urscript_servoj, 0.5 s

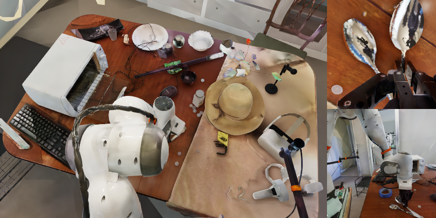R joints 9 24 -17 -140 21 163 47, 468 -103 13, 0 0 -100, 96 27 0, 9. Camera 49 -91 1114, 46 -1 -89, -1 -100 0
servoj([0.1543, 0.4252, -0.3039, -2.4364, 0.3642, 2.8471, 0.8193])
rq_move(229)

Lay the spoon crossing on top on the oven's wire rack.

servoj([0.2019, 0.3075, -0.3684, -2.4778, 0.2948, 2.7751, 0.8407])
rq_move(255)
